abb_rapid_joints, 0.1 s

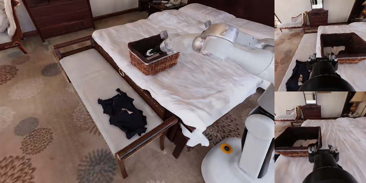R joints -3 73 -21 71 81 -42 52, 791 -88 267, 79 3 -61, 2 -100 -2, 70. L joints 132 52 -73 -71 -129 14 -21, 786 330 279, 75 4 -66, 1 -100 -5, 58. Camera 11 915 884, 58 -36 -73, -53 -85 0
T_ROB_R: MoveAbsJ [-2.8,73.0,-20.5,71.1,80.5,-41.5,51.7], vmax, fine, tool0;
T_ROB_R: g_MoveTo 70.4;
T_ROB_L: MoveAbsJ [131.6,51.5,-73.2,-71.1,-129.2,13.5,-21.4], vmax, fine, tool0;
T_ROB_L: g_MoveTo 57.5;

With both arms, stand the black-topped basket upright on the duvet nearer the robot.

T_ROB_R: MoveAbsJ [0.8,73.5,-23.9,67.3,82.6,-40.1,50.5], vmax, fine, tool0;
T_ROB_R: g_MoveTo 69.4;
T_ROB_L: MoveAbsJ [133.6,53.1,-74.1,-67.4,-129.6,13.3,-19.6], vmax, fine, tool0;
T_ROB_L: g_MoveTo 59.1;
